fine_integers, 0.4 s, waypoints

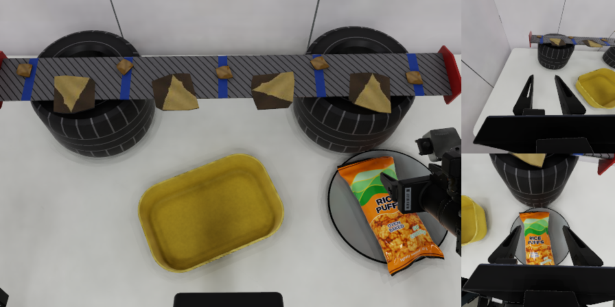R 304 -289 141, 70 14 -70, 19 -98 -1, 82. L 156 350 222, 97 5 -24, 6 -100 5, 43. Camera 5 -2 851, 42 1 -91, 1 -100 0
30368,-28878,14141,-28108,-2673,-11793,8236,15603,35014,22152,24712,1259,19277,4341

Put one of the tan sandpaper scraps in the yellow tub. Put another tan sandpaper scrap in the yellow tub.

39133,-30041,21295,-28332,-715,-13009,6543,25890,36169,27504,26980,3506,16410,4324
